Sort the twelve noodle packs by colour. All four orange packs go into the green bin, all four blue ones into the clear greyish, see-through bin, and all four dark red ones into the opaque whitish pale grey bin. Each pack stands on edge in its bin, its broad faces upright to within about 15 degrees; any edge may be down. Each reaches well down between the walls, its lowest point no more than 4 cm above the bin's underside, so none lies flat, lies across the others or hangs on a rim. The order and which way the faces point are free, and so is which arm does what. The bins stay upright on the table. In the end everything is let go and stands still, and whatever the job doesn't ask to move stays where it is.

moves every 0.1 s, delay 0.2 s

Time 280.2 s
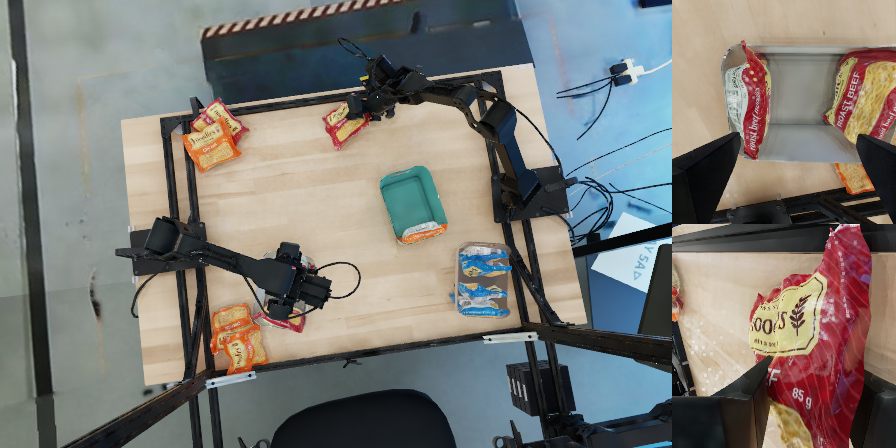C581 R509857380433572482570569515034 L469823264496600500485499401077

R498492500500500500468
R498489501
R499480501
R499472500
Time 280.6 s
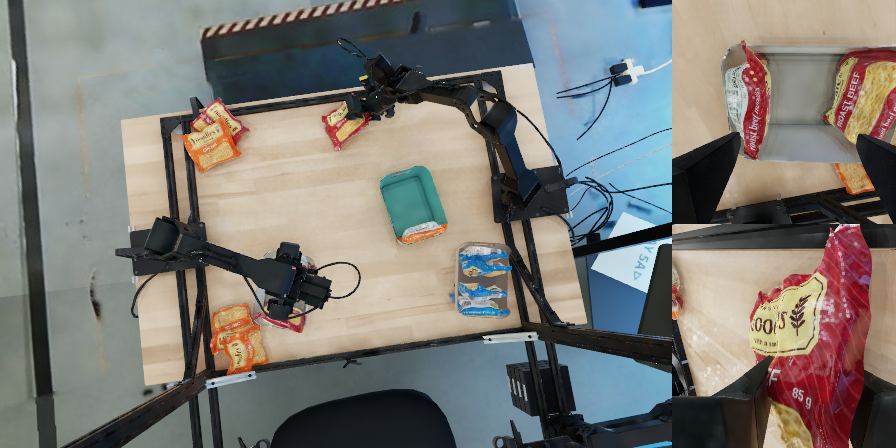C581 R509856379434573482571569515033 L469823264496600500485499401077

R499460501
R499454500
R499468500
R500489501
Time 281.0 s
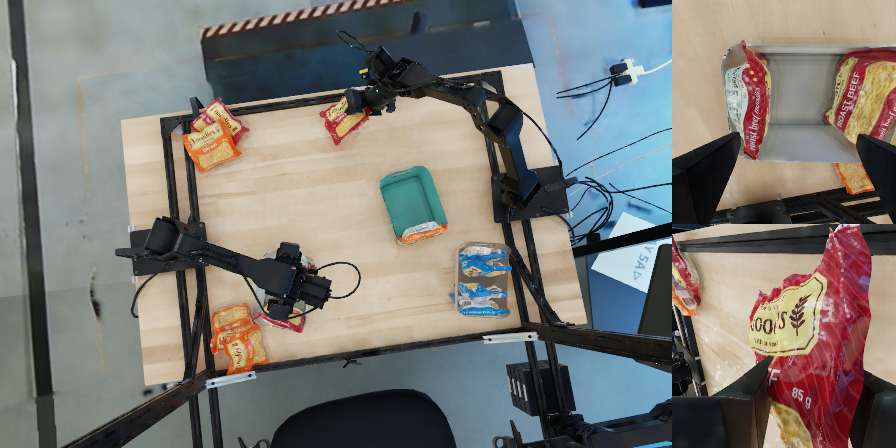C581 R508844380434573482571568515033 L469823264496600500485499401077

hold
hold
R499498500
hold
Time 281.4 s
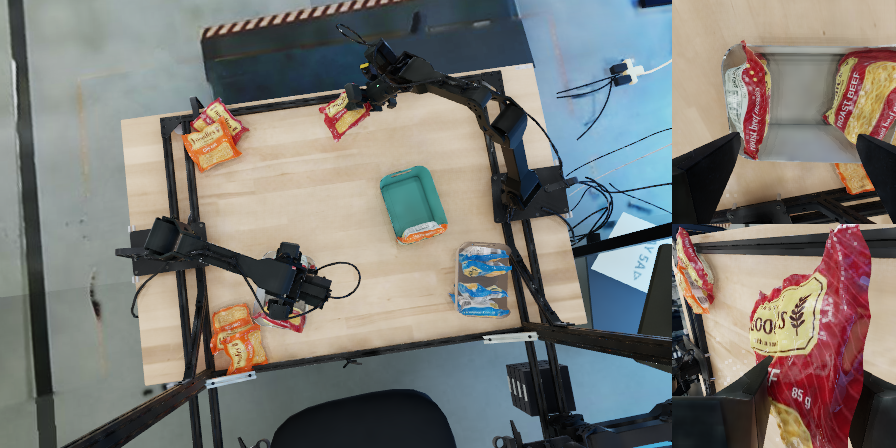C581 R508839380434573482571569515033 L469823264496600500485499401077

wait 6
R498498494503497501490
R492491479509492504490
R485483458517484507490
R481475438525478510490
R484469422530473514490
R490464411533471518490
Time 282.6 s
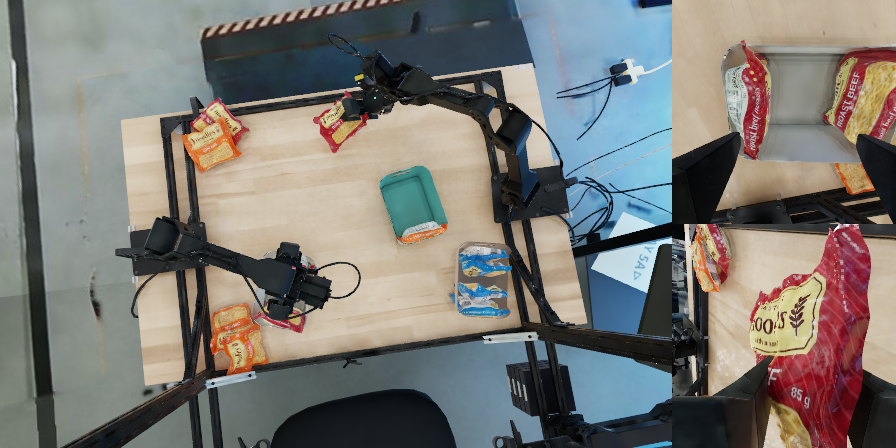C581 R504834368431571483562569537033 L469823264496600500485499401077

R498461406534471521490
R509462406532472522490
R518463413529475523490
R524467424525478522490
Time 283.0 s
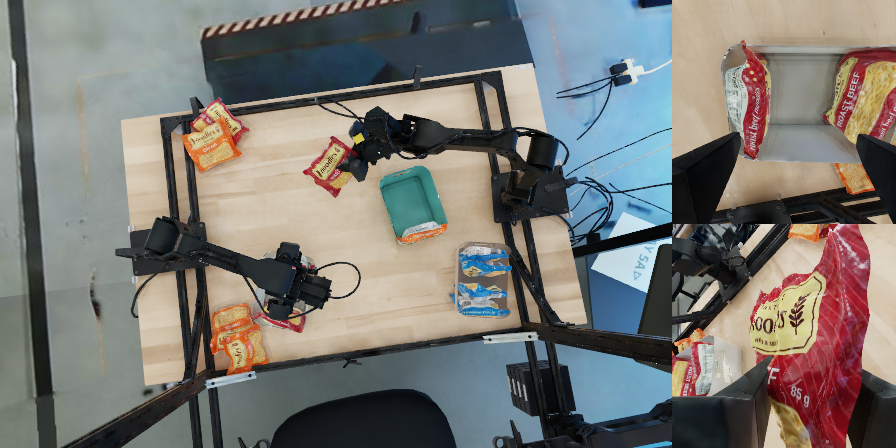C581 R501819332421559482520553583033 L469823264496600500485499401077

R526473438520482520490
R523479456515487516490
R515488474509493510490
R506495490503497504490
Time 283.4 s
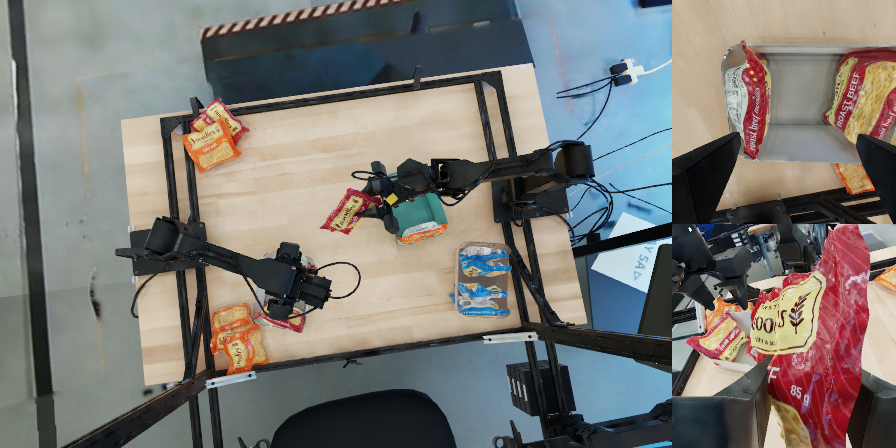C581 R510806303413541473482523596033 L469823264496600500485499401077

hold
hold
hold
hold
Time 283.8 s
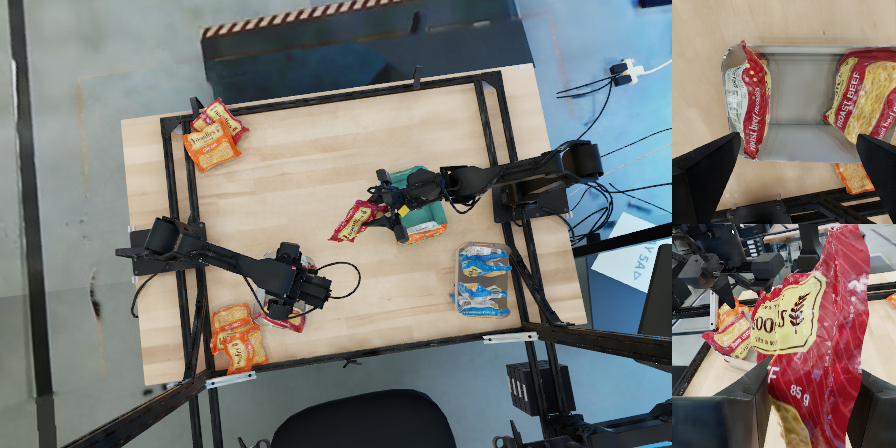C581 R513804299411537472476517596032 L469823264496600500485499401077

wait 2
L510495505498494496500
L534481518493480485500
L561459540488463472500
L572438562485453464500
L564425577484453461500
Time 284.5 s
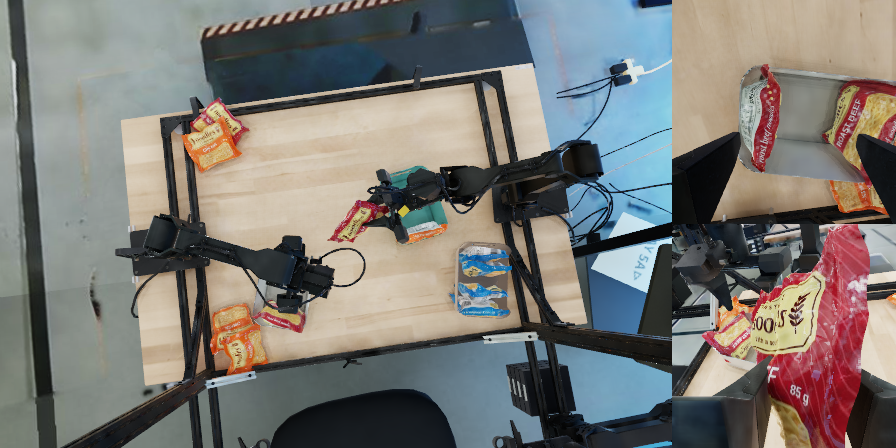C581 R513804299412537471476517596032 L478818269510599495503495400077

L544426576487460465500
L523447554492474476500
L508477522497490490500
L502496504
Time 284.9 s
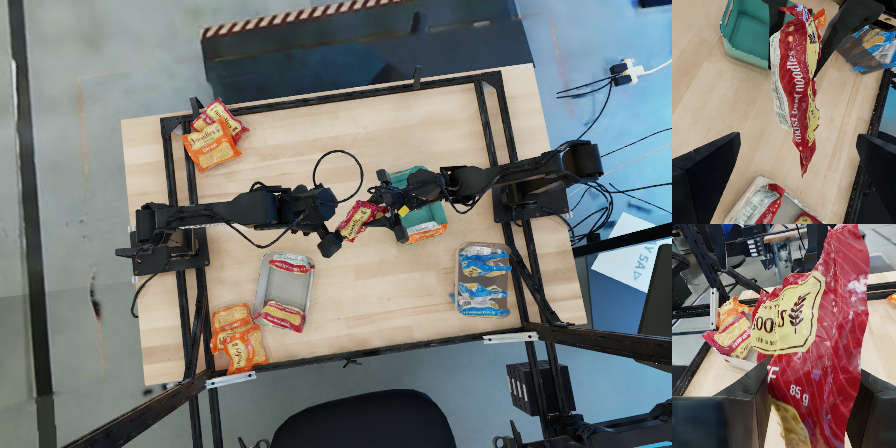C581 R513804299412537471476517596032 L500792297558581499549464421077

hold
hold
hold
hold
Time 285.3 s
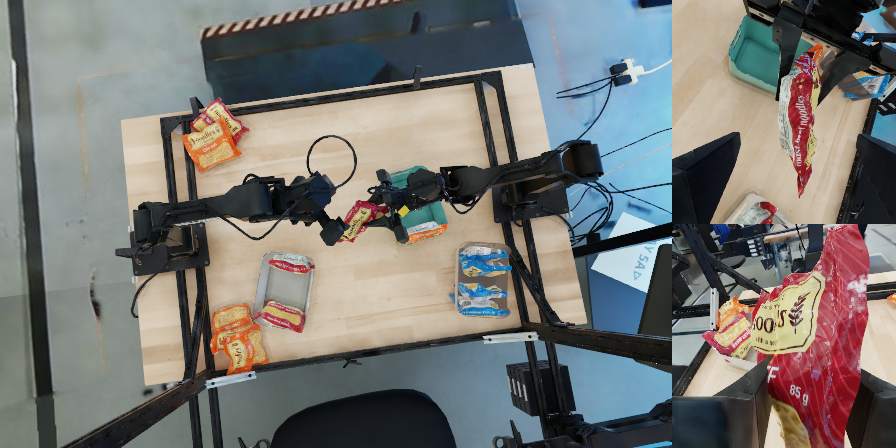C581 R513804299412537471476517596032 L501788300563578501551460423077

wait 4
L503505498501500499493
L506510496503500497493
L507512495503500496495
L506510496503500496500
L505507497502500497500
L505506499
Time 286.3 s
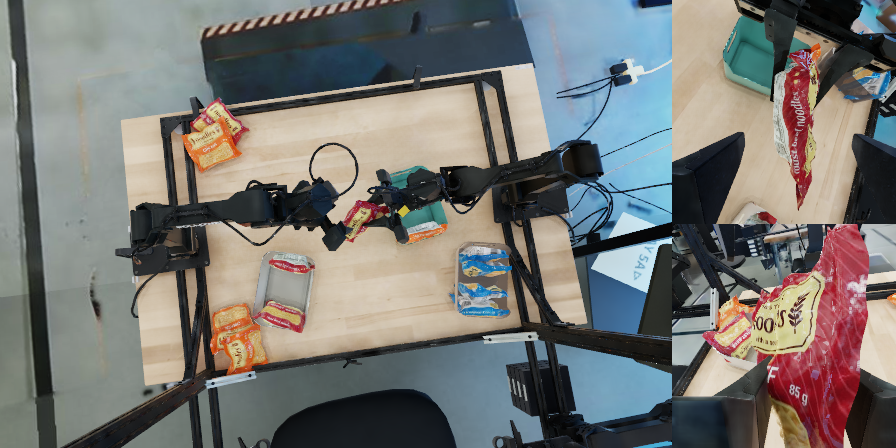C581 R513804299412537471476517596032 L503792299565576503548461422072

L506506499
L506506500
L506507500
L505506500
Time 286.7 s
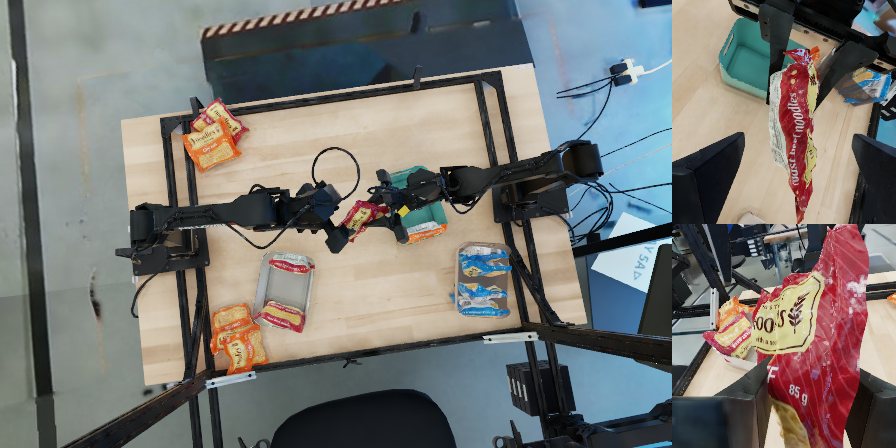C581 R513804299412537471476517596032 L506795298567574504548461421072

L505506501
L504504500
L504503500
L503504501
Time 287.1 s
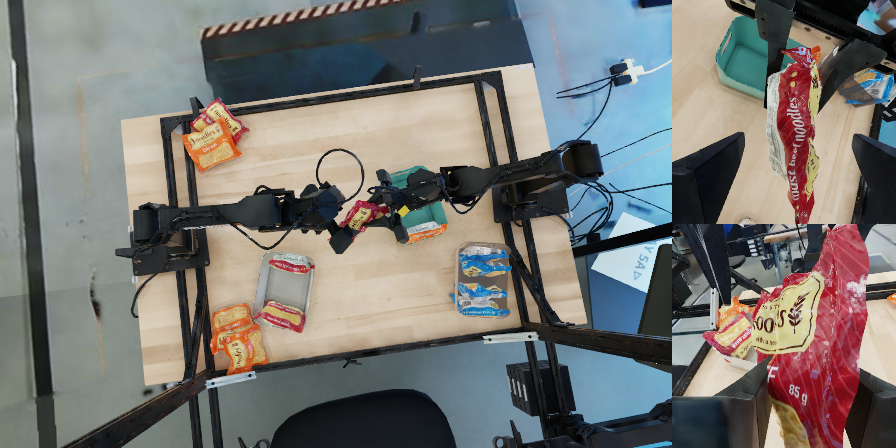C581 R513804299412537471476517596032 L508797298567574504548461421072

L503503501
L503503501
L504504501
L503504500
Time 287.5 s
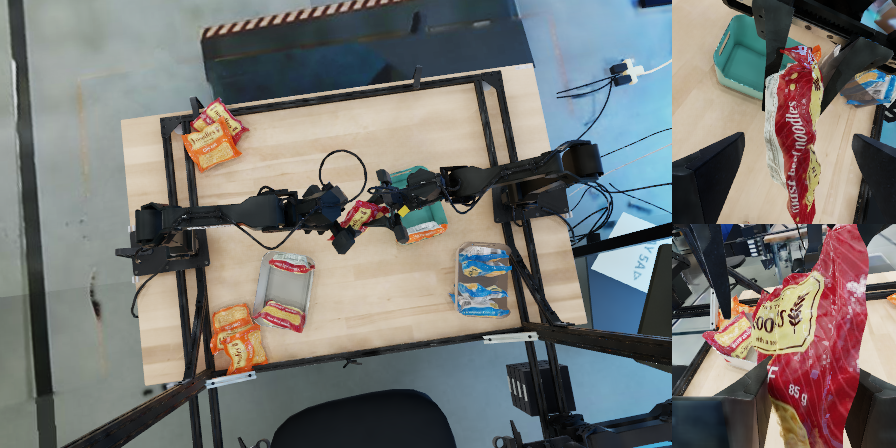C581 R513804299412537471476517596032 L509799298567574504548461421072

L502503501
L502502500501500500460
L503503501501500500460
L503502501500500500471
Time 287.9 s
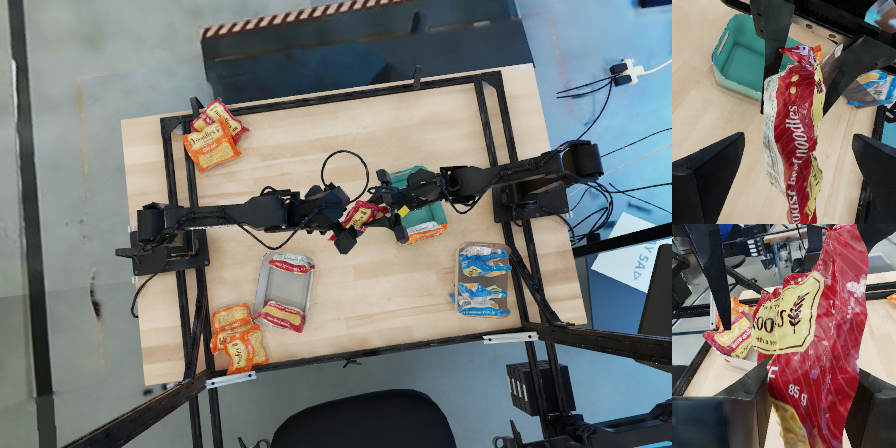C581 R513804299412537471476517596032 L510800298567574504548461421065

L503503500500500500461
L502502500500500499468
L502501500500500499474
L501501499500500500476
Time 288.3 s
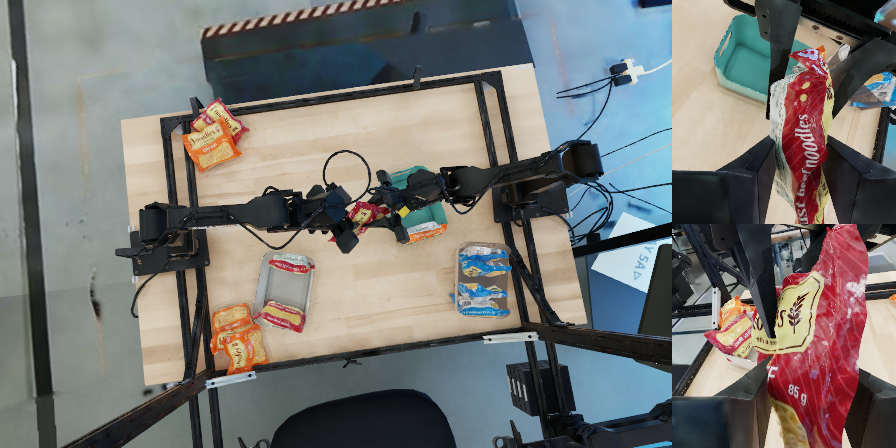C581 R513805298412537471475517595032 L511801299566575505549462421026

R499498501 L501499499500500500476
L501500499500500500476
hold
hold
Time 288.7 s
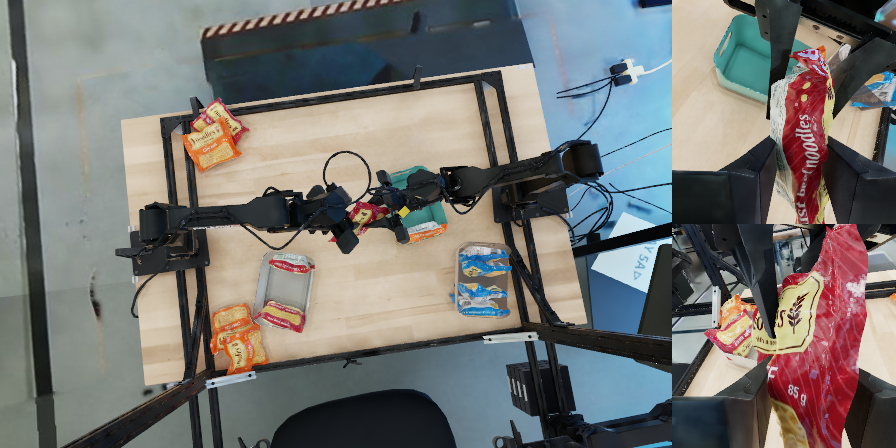C581 R513805298412537470475517595032 L511801299566575505549463421025

hold
R500499500500501500540
R500499500500501501540
R501499501500500501540
R503501500500499499523
R505499501500500499508
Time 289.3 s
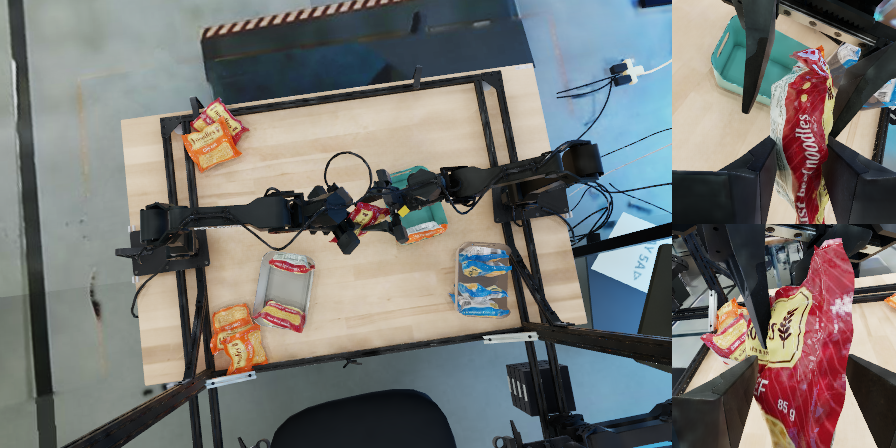C581 R513804299411536472477517596064 L511801298567574505548462421025

R506498500
R507498501 L497496501
R507499501 L495493500
R507500501 L495491500
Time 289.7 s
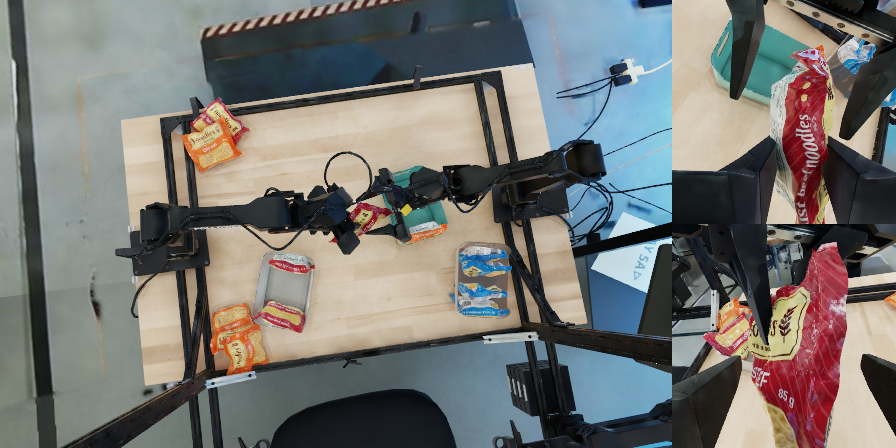C581 R514803300411536472477517596079 L511801298567574505548462421025

R506499501 L495492500
R506500501 L496493499
R504500499 L497497499
R504501499 L498496499
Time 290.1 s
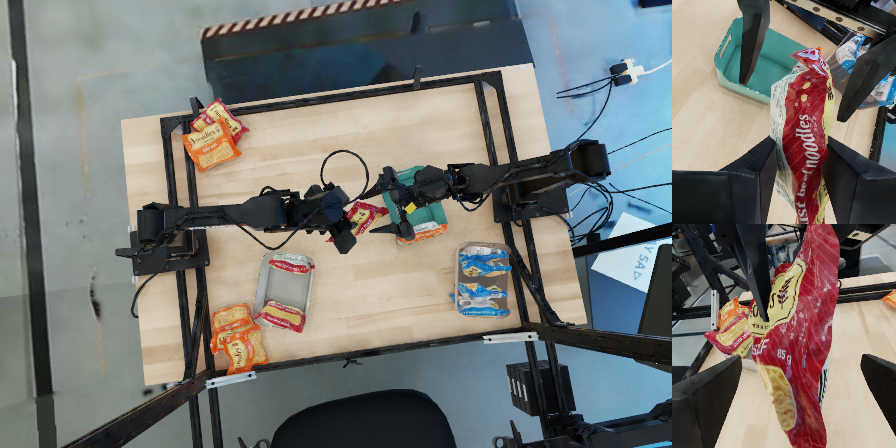C581 R517802301411536472477517596079 L509798298567574505548462421025

R504500500 L498496500
R504501501 L497495500
R504501500 L497495500
R504500499 L497496499
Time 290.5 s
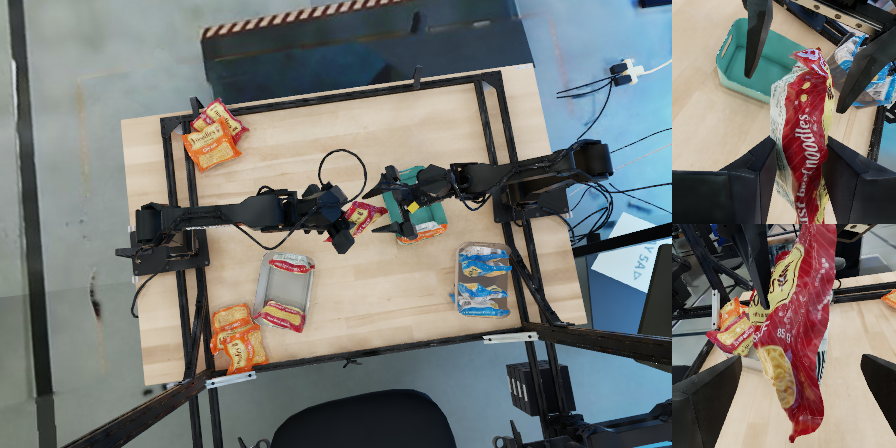C581 R518802301411536472477517596079 L508797298567574505548462421025

R504499500 L497496499
R504500500 L498494500
R504500500 L497495500
R504500500 L497495499
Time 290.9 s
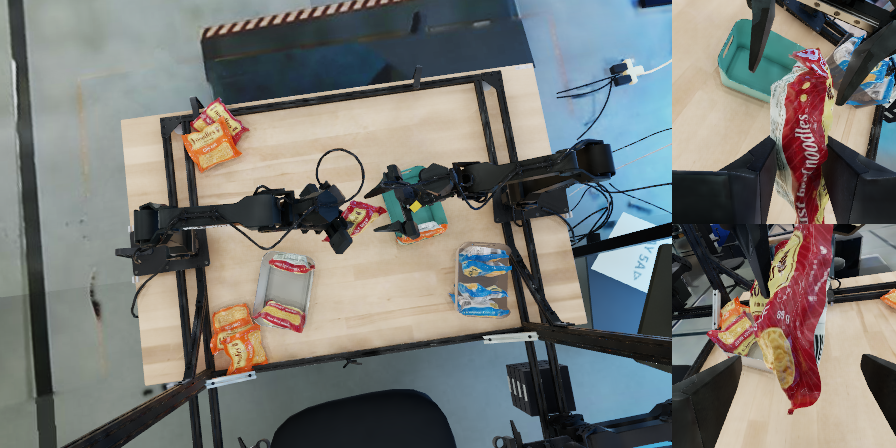C581 R519801301411536472477517596079 L507795298567574505548462421025

R504500499 L497495499
R503500500 L498496500
R504500500 L498495500
R503501500 L499497499
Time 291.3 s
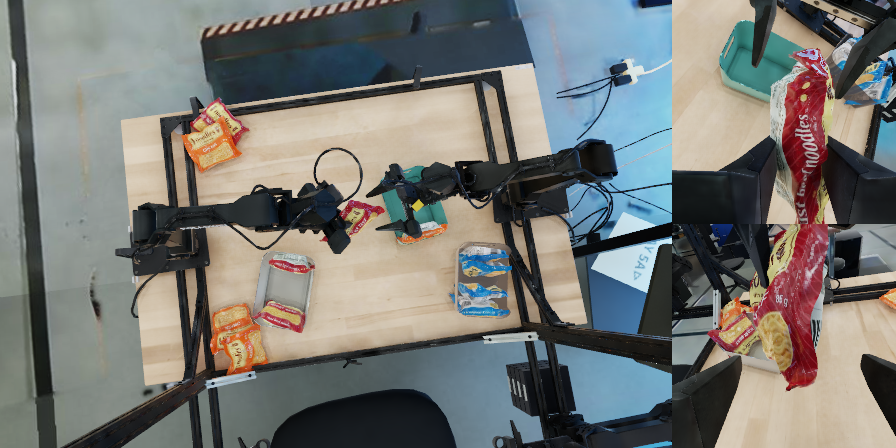C581 R520801302411536472477517596079 L506794298567574505548462421025

R502502499 L499498499
R501502499
hold
hold
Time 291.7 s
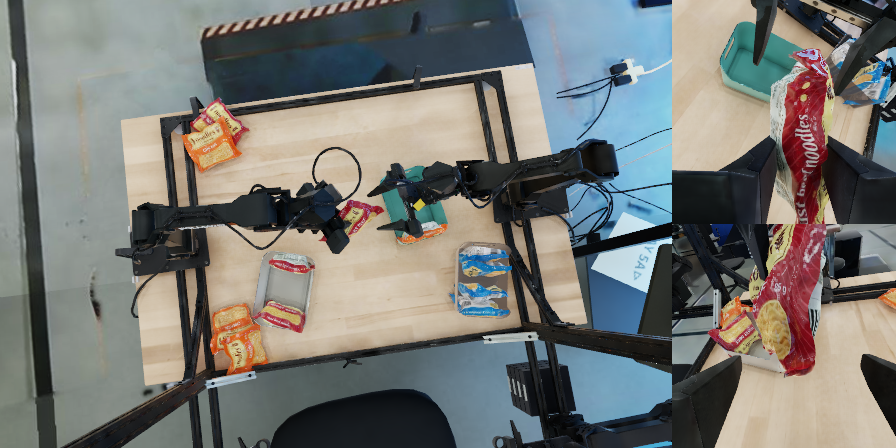C581 R521801302411537472477517596079 L506792298567574505548462421025

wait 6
L496496500
L492492500
L489489499
L489488499
L490490499
L490490499
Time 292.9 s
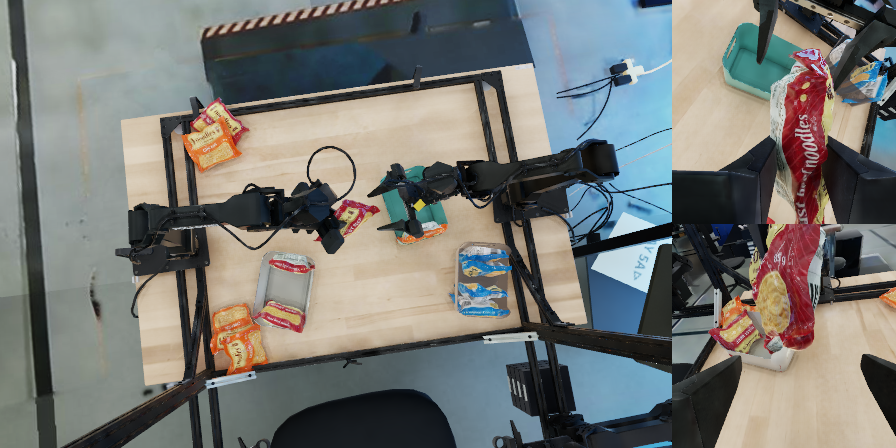C581 R521801302411537472477517596079 L503789298567574505548462421025

L489489499
L489488499
L490489500
L490489499
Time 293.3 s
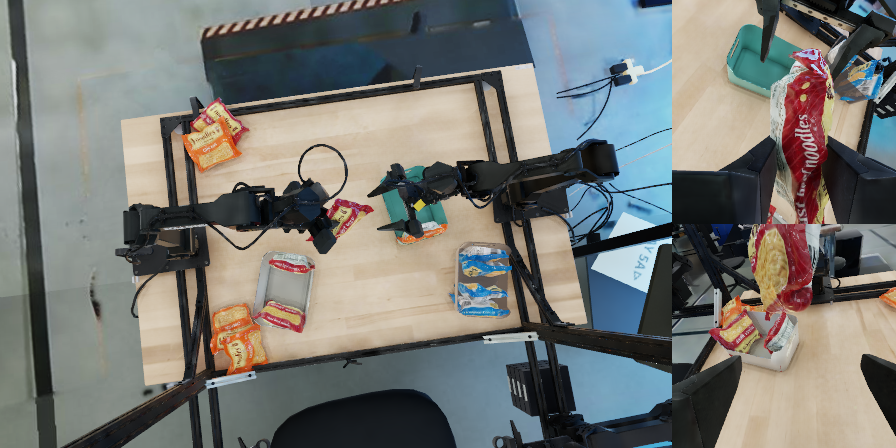C581 R521801302411537472477517596079 L498785297567574505548462421025

L494494500
L497498500
hold
hold
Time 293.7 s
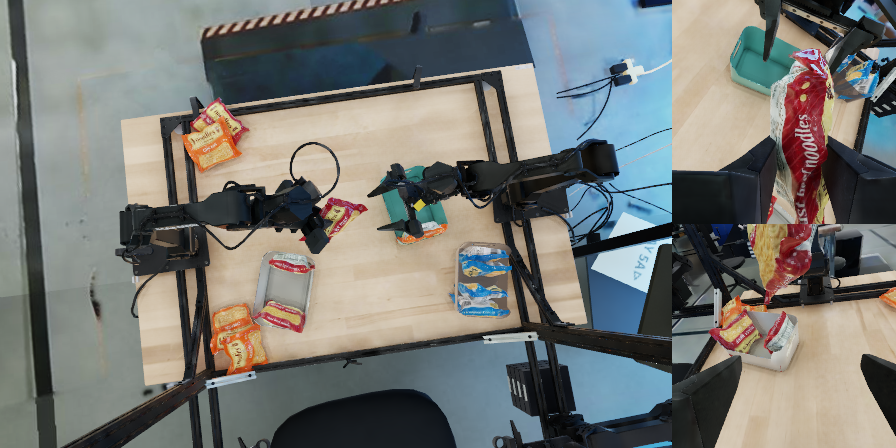C581 R521801302411537472477517596079 L495781297567574505548462421025

hold
L498512492501505505490
L492541470505518518490
L479572446510533533490
L460586433512545542490
L444578437511549543490
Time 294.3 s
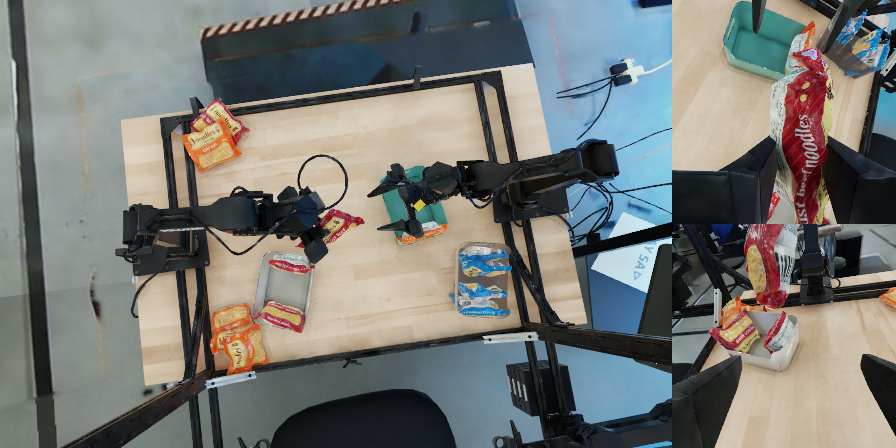C581 R521801302411537472477517596079 L493791289555584499540473412025

L443558451509544537490
L459534471505529525490
L482513489502512511490
L497502499
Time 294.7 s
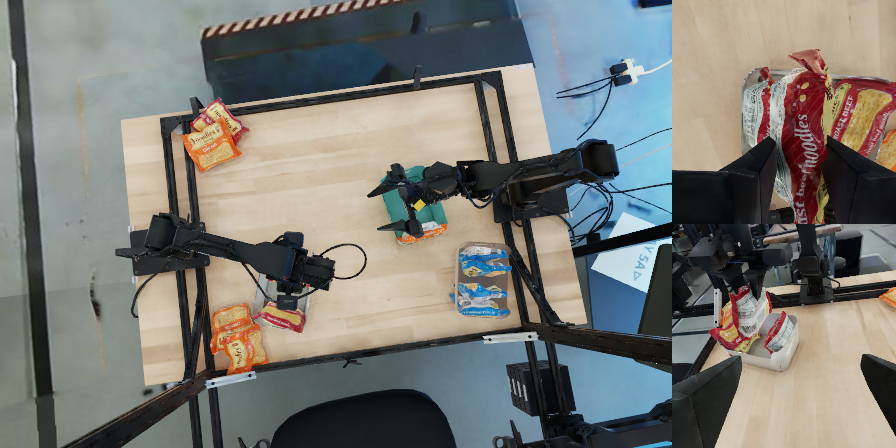C581 R521801302411537472477517596079 L473818267500600493488493401025

hold
hold
hold
hold
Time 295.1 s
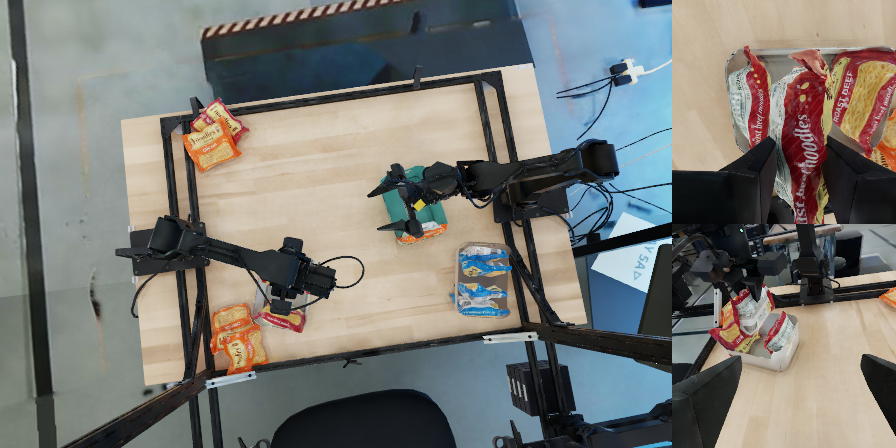C581 R521801302411537472477517596079 L470819266494600494483493402025

L500506500500499500490
L499512501
L499515502501498500490
L500512502
L500512501
L500513500
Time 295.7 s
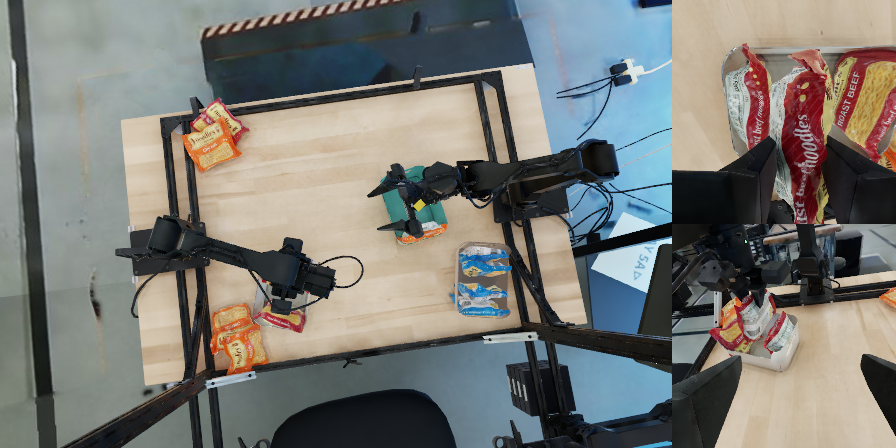C581 R521801302411537472477517596079 L470824266494600495484494401025

L500514500501499500490
L499514500
L500510500
L500511500
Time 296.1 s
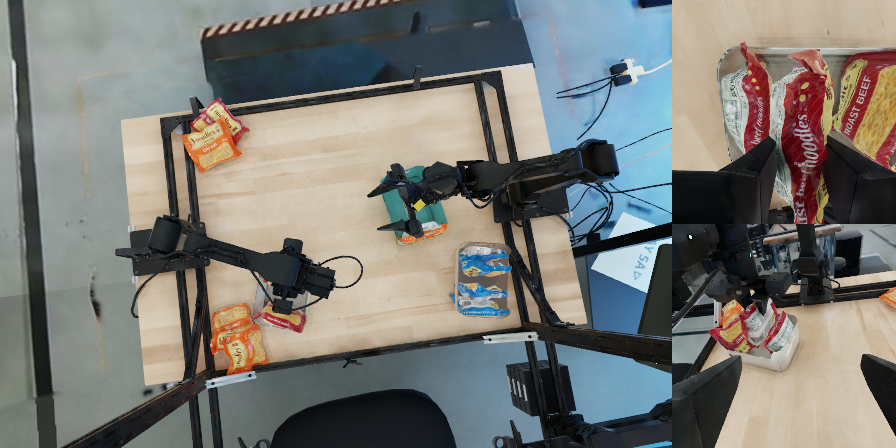C581 R521801302411537472477517596079 L470829266494600496485495401025

L501512500
L500515501
L499514501
L500513501
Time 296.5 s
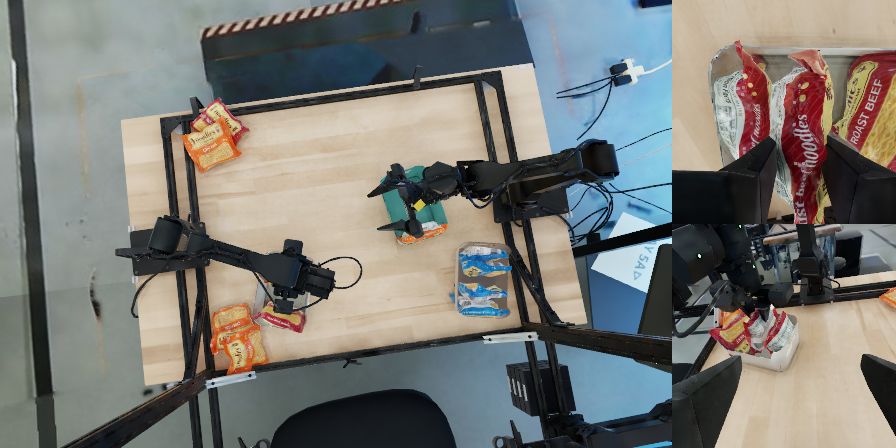C581 R521801302411537472477517596079 L470834266494600496486495401025

L500514501
L500515502
L500510501
L500509502
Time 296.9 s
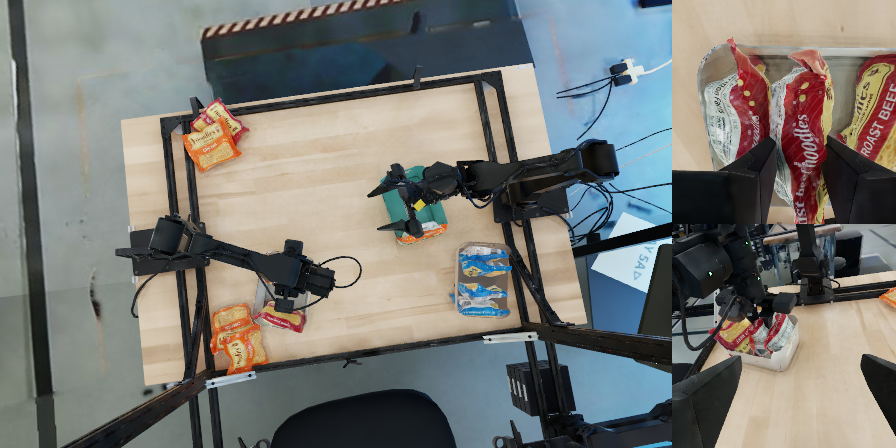C581 R521801302411537472477517596079 L470839267494600496486495401025

L500512504
L500511504
L500510502
L500512501
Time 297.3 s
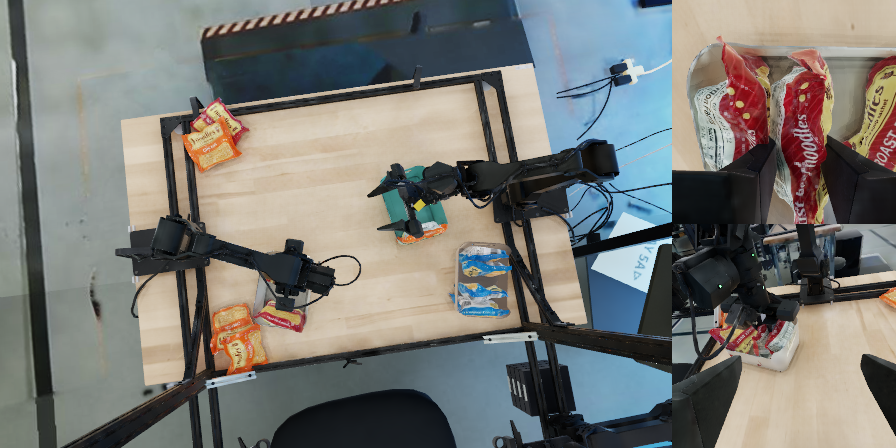C581 R521801302411537472477517596079 L470844268494600496486495401025

L500509501
L500503500
L499502498500500500516
L498502496500500501516
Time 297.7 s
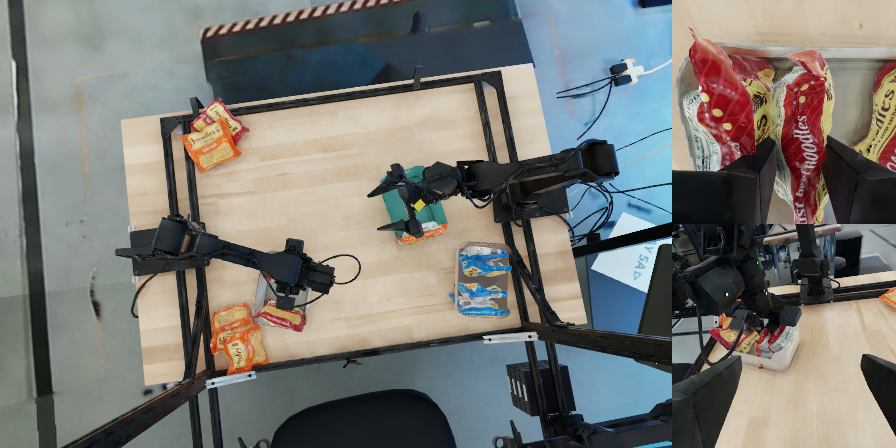C581 R521801302411537472477517596079 L470846268494600495486495401025

L498502496500500501514
L500498498
L500492499
L500487500
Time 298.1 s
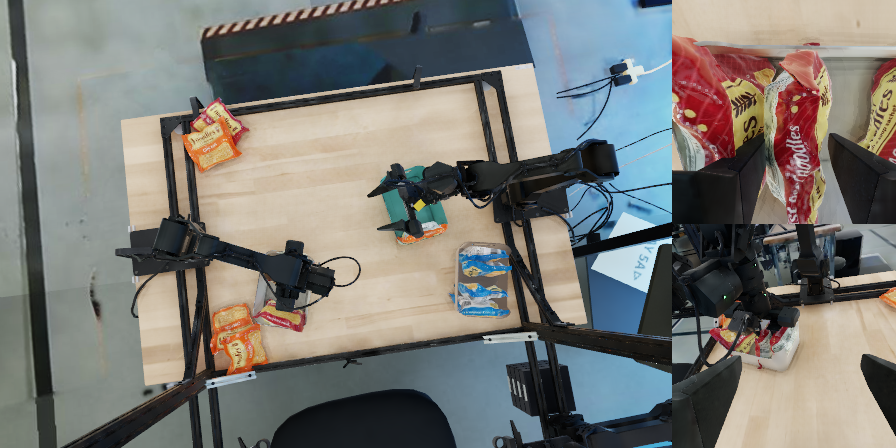C581 R521801302411537472477517596079 L470847267494600496486495401040

L500491500
L501491500
L500487500
L500491501
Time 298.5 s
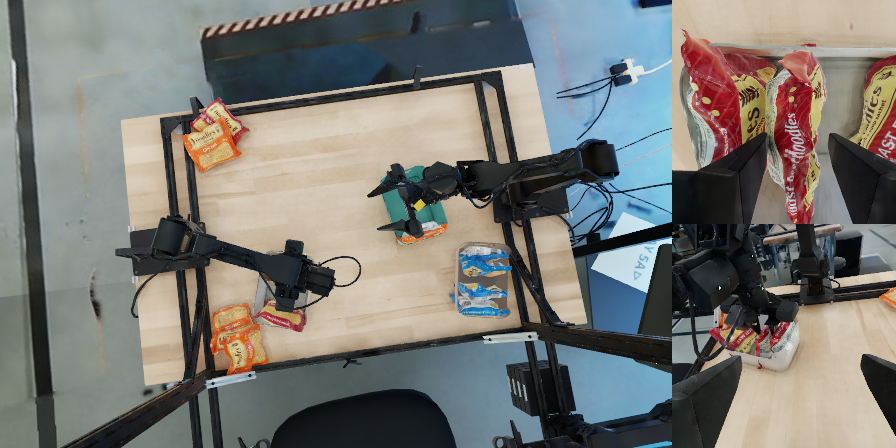C581 R521801302411537472477517596079 L470843267494600496486495401040

L500490500500500500506
L500488500500500500506
L500485500
L500485500
